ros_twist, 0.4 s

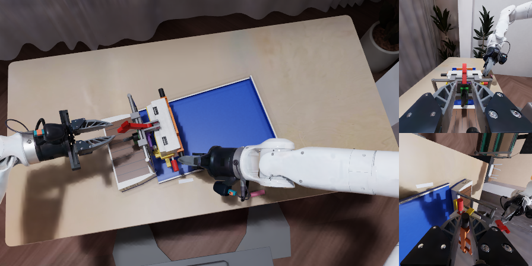R 389 23 151, 28 79 -55, -10 59 80, 14. L 457 199 227, 16 -95 -26, -99 -17 0, 25. Camera 172 15 999, 31 -4 -95, -14 -99 0

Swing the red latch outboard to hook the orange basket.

right_twist: {linear: {x: -0.002, y: 0.003, z: -0.001}, angular: {x: 0.00, y: 0.00, z: 0.00}}
right_gripper: {position: 0.000}
left_twist: {linear: {x: 0.004, y: -0.013, z: -0.004}, angular: {x: 0.00, y: 0.00, z: 0.00}}
left_gripper: {position: 0.024}
